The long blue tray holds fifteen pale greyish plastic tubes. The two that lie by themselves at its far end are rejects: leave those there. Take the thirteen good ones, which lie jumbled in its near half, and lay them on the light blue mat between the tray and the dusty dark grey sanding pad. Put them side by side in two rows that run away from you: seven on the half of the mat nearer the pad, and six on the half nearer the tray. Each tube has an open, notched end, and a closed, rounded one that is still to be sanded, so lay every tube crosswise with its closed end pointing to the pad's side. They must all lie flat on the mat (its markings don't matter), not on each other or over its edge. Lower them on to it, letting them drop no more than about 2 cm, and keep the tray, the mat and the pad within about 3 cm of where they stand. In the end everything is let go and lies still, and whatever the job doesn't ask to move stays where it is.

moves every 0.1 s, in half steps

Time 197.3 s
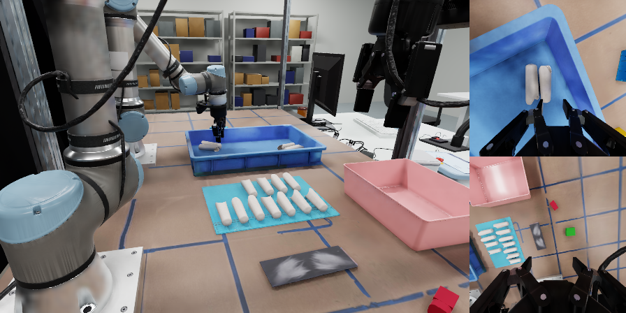C522 R551529347493600500501500400087 L485603554503599514524486596046

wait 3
L498504500
L500506500
L500508502
L500510502
L500510502
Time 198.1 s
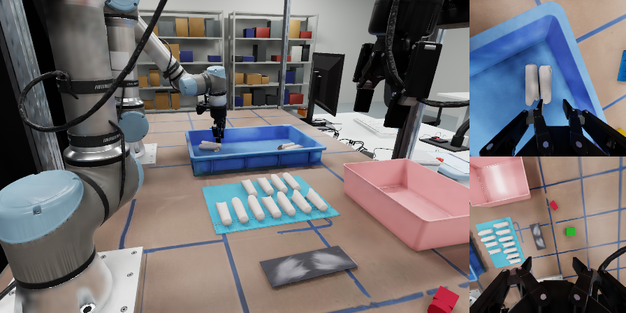C522 R551529347493600500501500400087 L485604554503599514524486596046

L500510502
L500508502
L500508502
L500508502
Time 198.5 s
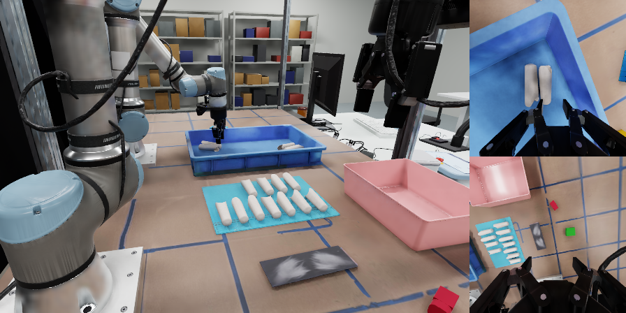C522 R551529347493600500501500400087 L485605554503599514524486596046

L500508502
L500508502
L500508502
L500508502
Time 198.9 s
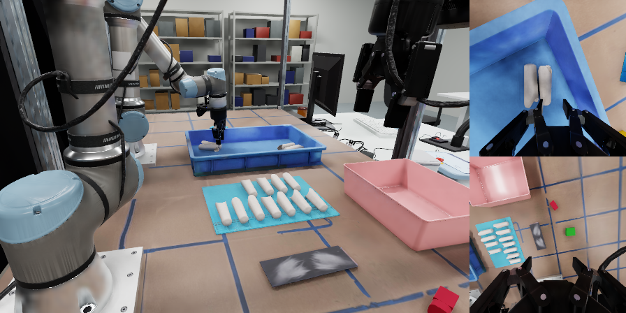C522 R551529347493600500501500400087 L485606554504599514524486596046

L500500500
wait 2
L498496498
L498494498
L498494500
